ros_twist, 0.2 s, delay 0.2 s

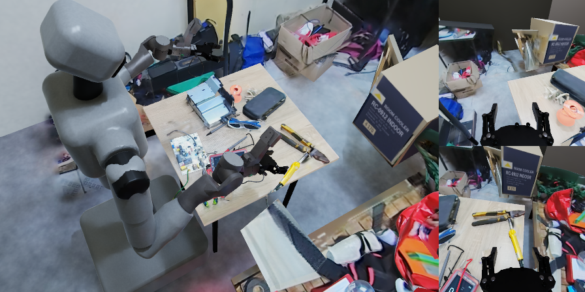R 475 -247 150, 82 8 -57, 12 -99 4, 70. L 569 341 125, 92 -26 -30, -27 -96 1, 70. Camera -4 -684 1177, 27 48 -84, 88 -48 1

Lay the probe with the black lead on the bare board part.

right_twist: {linear: {x: 0.000, y: 0.000, z: 0.000}, angular: {x: 0.00, y: 0.00, z: 0.00}}
right_gripper: {position: 0.070}
left_twist: {linear: {x: -0.056, y: -0.074, z: 0.014}, angular: {x: 0.13, y: 0.40, z: -0.17}}
left_gripper: {position: 0.070}
